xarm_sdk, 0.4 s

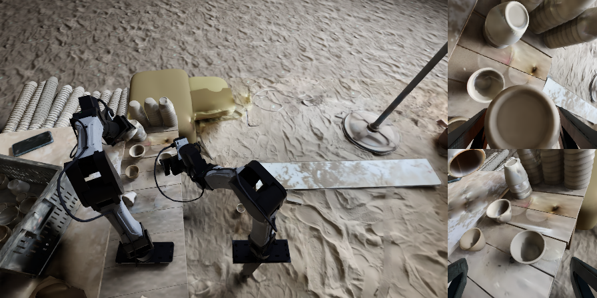R 336 132 620, 61 65 -45, 60 -75 -28, 97. L 423 314 671, 51 -25 -82, 45 -74 50, 63. Camera -187 -48 1427, 57 -3 -82, -2 -100 2
right.set_servo_cartesian([336.4, 131.5, 620.5, -148.4, -58.3, 10.8])
right.set_gripper_position(844)
left.set_servo_cartesian([422.5, 313.7, 670.8, 148.7, -15.2, 40.4])
left.set_gripper_position(543)

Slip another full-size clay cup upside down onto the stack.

right.set_servo_cartesian([334.1, 138.1, 571.4, -179.4, -51.2, 36.4])
right.set_gripper_position(847)
left.set_servo_cartesian([458.7, 341.2, 661.1, 167.9, -43.3, 20.5])
left.set_gripper_position(525)
